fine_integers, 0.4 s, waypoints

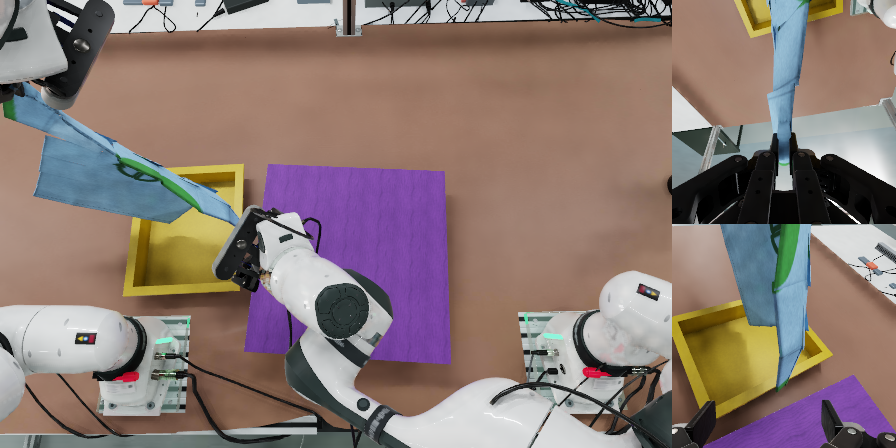R 183 210 300, 48 53 -69, 84 -50 19, 89. L 296 436 631, 12 53 -84, -97 23 0, 12. Camera -42 23 1043, 32 2 -95, -1 -100 -3
18340,20997,29993,-23002,-14280,-11035,8860,29624,43638,63069,-16401,20773,4927,1182

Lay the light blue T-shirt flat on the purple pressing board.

20658,24212,27820,-25867,-12917,-12057,8753,29616,43641,63062,-16406,20774,4925,0
